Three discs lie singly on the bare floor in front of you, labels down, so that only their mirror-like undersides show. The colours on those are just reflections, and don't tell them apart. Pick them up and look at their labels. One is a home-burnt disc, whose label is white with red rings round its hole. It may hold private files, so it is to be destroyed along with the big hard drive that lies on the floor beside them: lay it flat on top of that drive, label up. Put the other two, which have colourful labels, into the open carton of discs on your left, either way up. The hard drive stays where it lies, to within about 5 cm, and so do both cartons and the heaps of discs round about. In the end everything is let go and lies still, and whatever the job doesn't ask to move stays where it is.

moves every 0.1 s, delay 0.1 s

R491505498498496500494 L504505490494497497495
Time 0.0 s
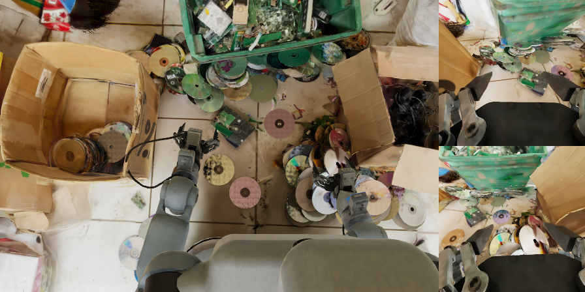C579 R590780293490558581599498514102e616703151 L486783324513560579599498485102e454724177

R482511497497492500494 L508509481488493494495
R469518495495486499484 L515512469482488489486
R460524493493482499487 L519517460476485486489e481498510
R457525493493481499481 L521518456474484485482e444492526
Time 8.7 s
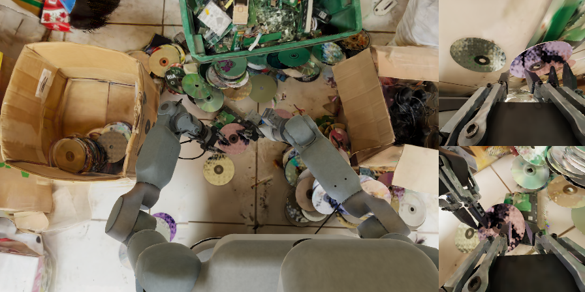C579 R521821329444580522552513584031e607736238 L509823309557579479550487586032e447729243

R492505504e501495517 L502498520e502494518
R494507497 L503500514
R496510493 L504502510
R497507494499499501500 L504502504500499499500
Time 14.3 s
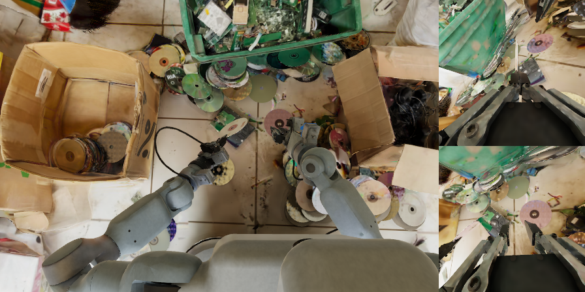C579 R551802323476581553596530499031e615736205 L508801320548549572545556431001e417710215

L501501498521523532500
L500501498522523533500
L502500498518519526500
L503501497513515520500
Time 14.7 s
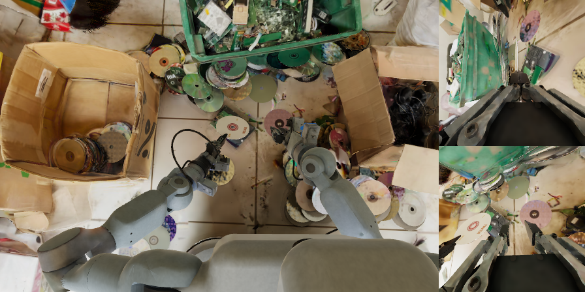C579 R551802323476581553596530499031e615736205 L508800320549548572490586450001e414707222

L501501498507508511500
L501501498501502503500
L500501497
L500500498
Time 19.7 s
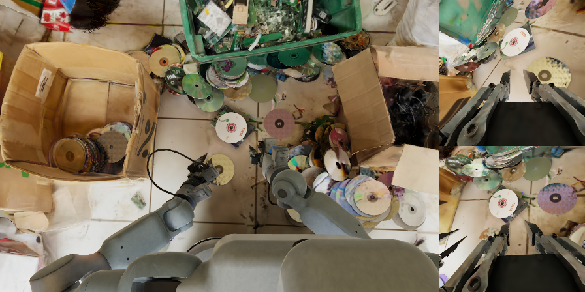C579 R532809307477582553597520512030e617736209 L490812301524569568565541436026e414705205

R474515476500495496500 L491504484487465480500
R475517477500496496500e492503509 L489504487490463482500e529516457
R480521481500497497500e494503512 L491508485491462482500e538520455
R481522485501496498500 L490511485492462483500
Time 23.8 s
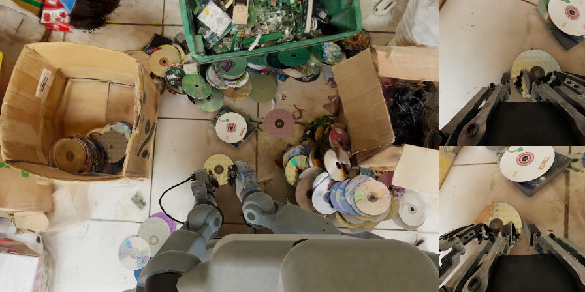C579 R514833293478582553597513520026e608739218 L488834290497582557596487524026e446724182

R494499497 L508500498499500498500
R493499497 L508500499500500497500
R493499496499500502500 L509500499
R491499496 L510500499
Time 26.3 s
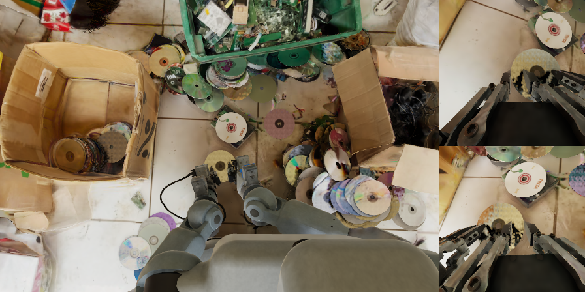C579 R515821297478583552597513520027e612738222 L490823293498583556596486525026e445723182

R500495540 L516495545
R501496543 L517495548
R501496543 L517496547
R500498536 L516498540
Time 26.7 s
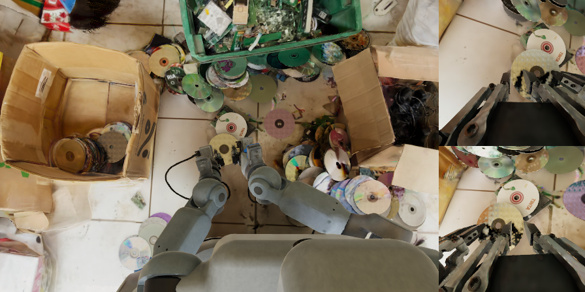C579 R518821312478583552597514520027e612737230 L494822310498583556596486525026e450730193

R500499532 L513499534
R505502524 L503503523
R504502517e501496517 L502502516
R500504508e502496514 L501505507
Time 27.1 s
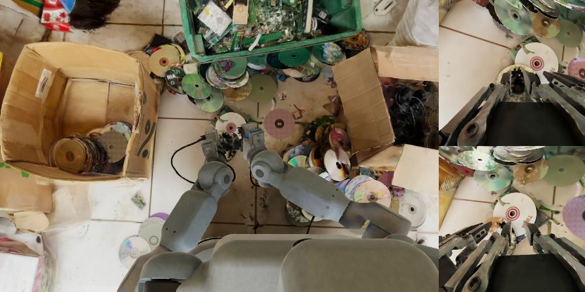C579 R519821323476582551597516520027e610736237 L498823322499582557596484524026e455734202

R500505505 L501506503
R503505501500500499500 L496505500e493498505
R506503502500500498500 L492502500500500502500e490497505
R509501504501500498500 L487501500500500503500
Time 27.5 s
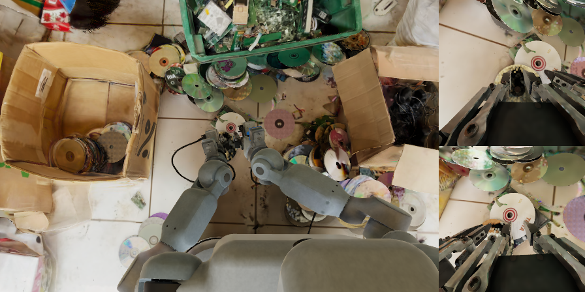C579 R520823325477583551597515520027e611735240 L498825322499583556596484524026e454734204

R512502505501500498500 L487500500500500502500
R513493505 L487500496503498484500
R512482505500501501500e516494504 L488500492506496466500
R518474503500504504500e524493497 L484504484504490464500
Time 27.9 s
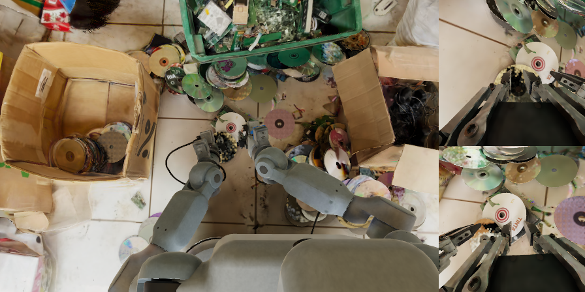C579 R525823325479583551597512520027e614734240 L497825321514580559591467524026e449732202

R524471501500507506500 L495508481501486464500
R528472497499508507500 L505510478499485463500
R528472496499508507500 L503512478498484463500
R528471497499508507500 L501511482498488471505
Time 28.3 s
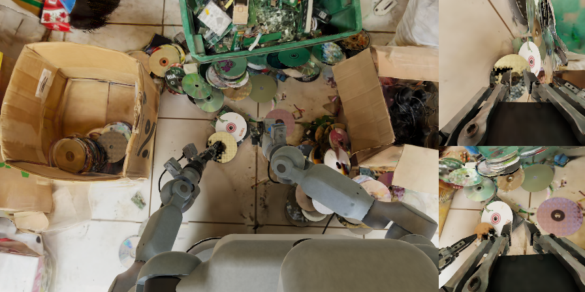C579 R536813325478583552597520511027e625731236 L499826315543561566553424536026e447728192

R527471497499508508500 L499511486498491479505
R522476499499507506500 L498505495499495490500
R517482499499505504500 L497503499
R507489500500503503500 L497500501
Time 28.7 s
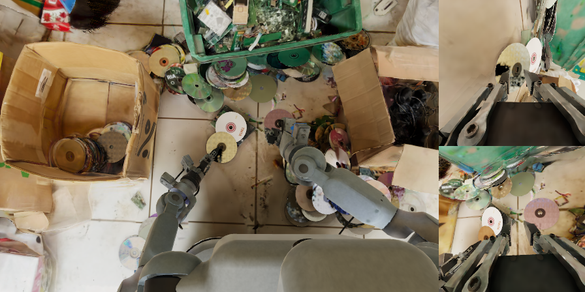C579 R546805323476582552596528500027e634727229 L500829310551550570528414542030e451730190

R503495501 L497500501
R499497501 L497500501
R498497501 L498500501
R498497502
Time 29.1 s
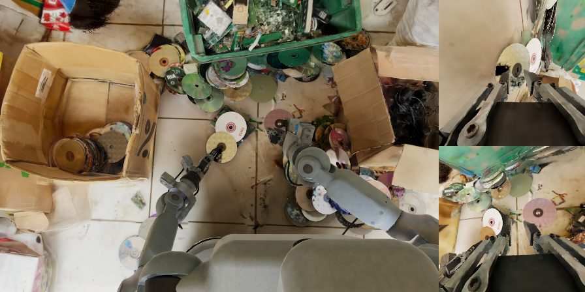C579 R548803323476582552596530498027e636726228 L500829310550551570528414542030e451730190

R499498501
hold
hold
hold
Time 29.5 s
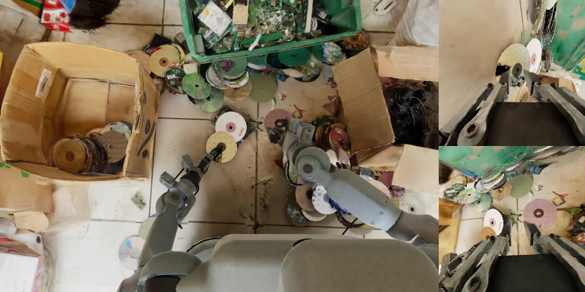C579 R548802323475581553595530498027e635727228 L500829310550551570528414542030e451730190

hold
R495502497500502500500 L500498500
R489504494500504500500 L500496500
R480507487499506500500 L500492500
R475511482498508499500 L500490500
R470512479498508500504 L498481502502504504500
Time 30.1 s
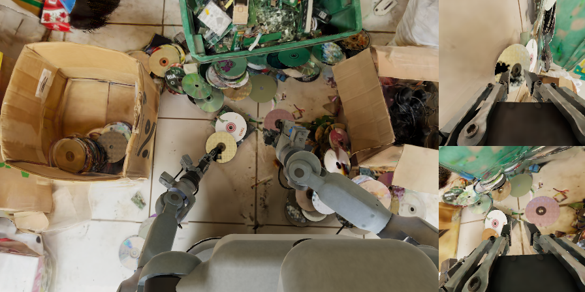C579 R543803321480581555595529490027e629730226 L499828310550552570529414543030e450729189

R470511480499508500500 L495473503503508508500
R472512480499508500505 L494477508507515515500
R472512480498508500500 L496487509509521521500
R473512480498508499505 L497495509509523524500
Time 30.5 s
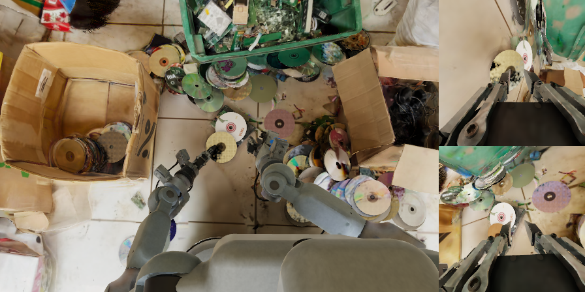C579 R531807314488582556593530477031e616736223 L496821311551557565550419532030e442725190

R472512481498508499500 L498496511509523524500
R474516482498507500500 L498499510509523523505
R478518485499506500500 L498500510509523523505
R485522490499504499500 L498502509508523524505
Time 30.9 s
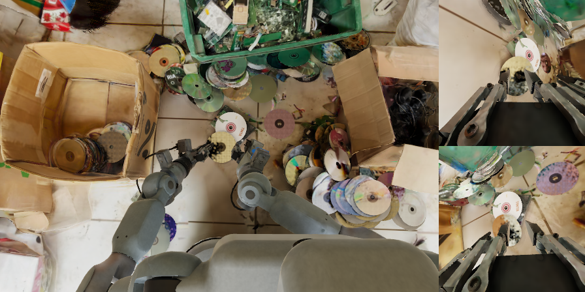C579 R520811308494583556589529466034e603740220 L492822315548568556582443500033e431721200

R488525493499502499500e488501511 L499501509508524524500
R494520497e497500515 L501500507507519518500
R497514501 L502500505505513513500
R498507501 L503501501502507506500
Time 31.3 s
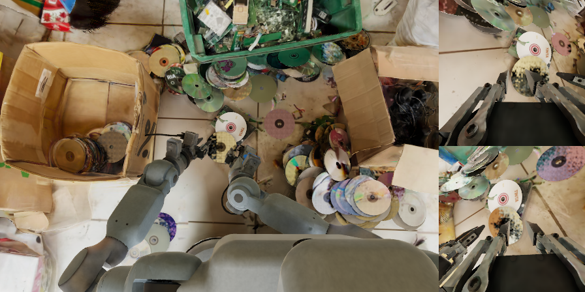C579 R517819306497583555588528462034e598740222 L489823318540576551591472470036e425718209

R499503500 L504499500
L503499499
L503500498
R498500499 L503500498
R498500499 L503500498
L502500499
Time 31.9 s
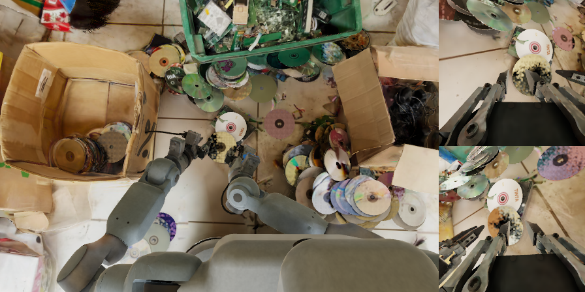C579 R516820306497583555588528463034e597740223 L489823319539577550591476466036e424718211

hold
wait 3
R501509498499500499500 L501511500498500497500
R503518496 L501522500497500493500
R503520497 L498524499498499496500
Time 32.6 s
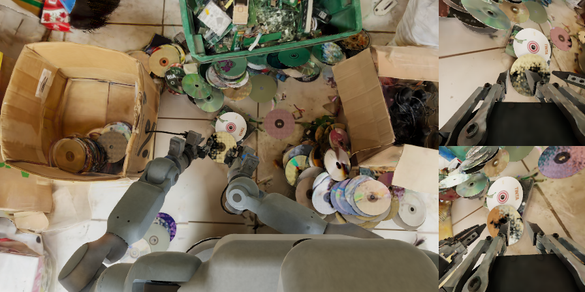C579 R516822306497583555589528463034e597740224 L491825318543576549589471465036e425718211

R501517499e498499511 L496520498
R497510500e498499514 L503510498
R496503504 L505505498
R495501503 L506502498
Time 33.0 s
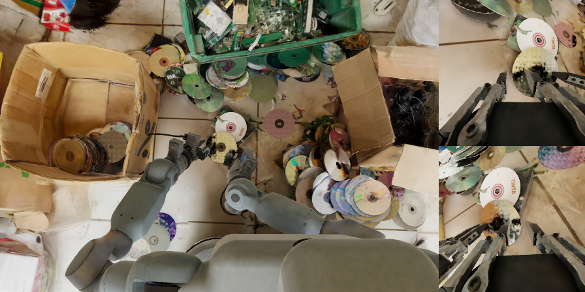C579 R516828306498584555589527463034e596740227 L492831318545576548589469466036e428721213

R494500502 L505501498
R494498502e499499512 L506500497500500499500
R494497503501500501500e502498513 L508500496499500498500
R494496504 L508501495499500498500
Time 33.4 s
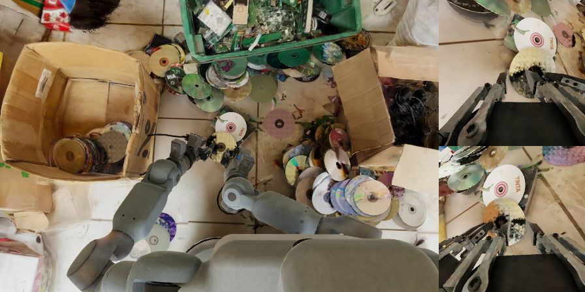C579 R513828306497584554588527462035e595740229 L493831317545575548589469466036e428721213

R493496503501500502500 L510500494499501497500
R493494502499499503500 L509498495497501499500
R494493502498498504500e509498511 L508496495496502501500
R495488505496498506500e516496514 L509489498495503502500
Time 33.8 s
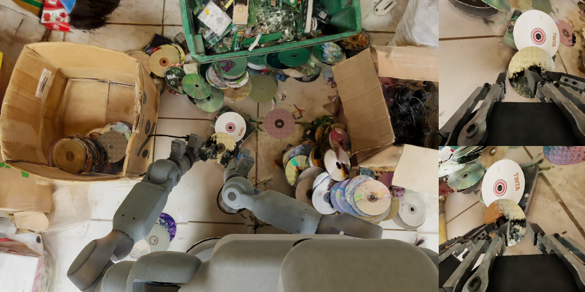C579 R513828306496585553588528462036e596739231 L493832316544577546589468467038e428721213

R494485505494496507500 L509486499492504504500
R494482505492495509500 L510483500491505505500
R496480507492496510500 L511480501491505506500
R497481508493497508500 L511482500491504505500
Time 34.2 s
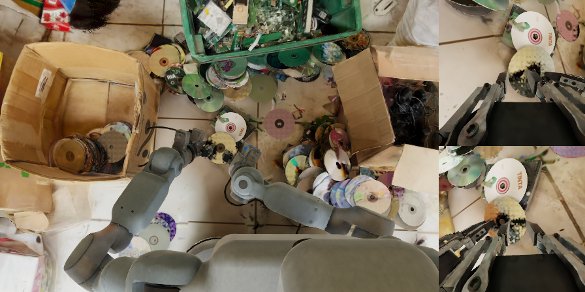C579 R512825305485590541588531463036e603738235 L492827316539586534590472467038e426720218

R496483507494497507500e514494513 L511484500492504504500e485483535
R496488506497498505500e509495511 L510491499496503501500e485484528
R496491507 L509496498500503500500
R495496501 L508501494
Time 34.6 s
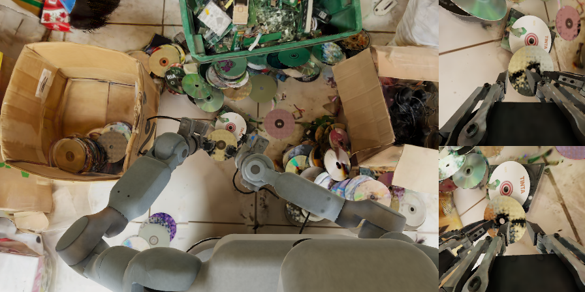C579 R513821307478592534586534463036e608736239 L493822317534590526591475466038e423716227

R494496501 L508500494
R494496502 L508500494
R495496502 L508500495
R495496501 L508500495
R494496501 L508500495
R496496504 L509500497
R497496506 L511500500
R500495512 L514500506e500497517
R503495518 L516500511e501496524
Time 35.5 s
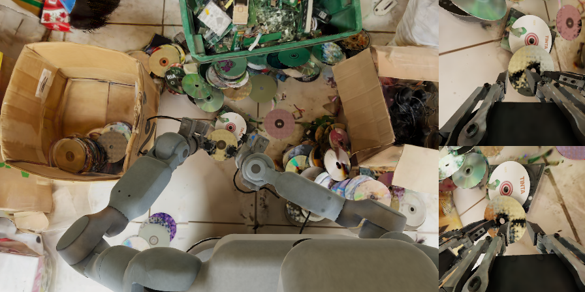C579 R513821307478592533587534463036e608736239 L494823318534590526591475467038e423716229

R504495523 L517500515
R506497524 L518501515
R506499521e505494514 L518503513
R504500518e504495514 L516505510e505497524
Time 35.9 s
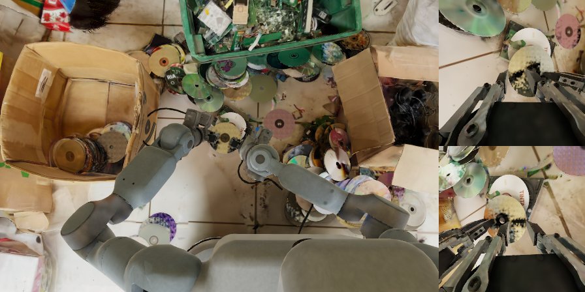C579 R517821314478592533586534463036e609735242 L497823325534590526591475466038e425716237

R501502513 L513507504e500492523
R497502508 L509507500
R498502503501499500500 L505506498
R501501500 L502504499500501500500
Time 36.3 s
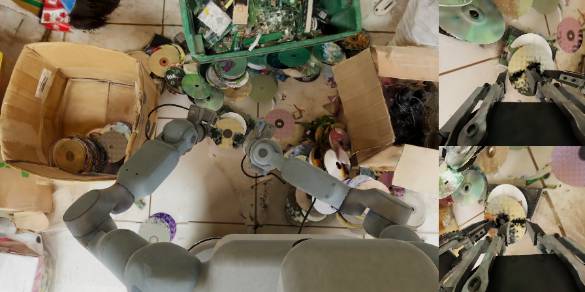C579 R519823318478592534586534463036e610733245 L499825328534590526591475466038e426714243

R503501499500500499500 L499502500500501501500e496490513
R506502499499500498500 L498501501500501502500e494487515
R506501498e506497505 L494500503
R507500498e509496504 L493500504
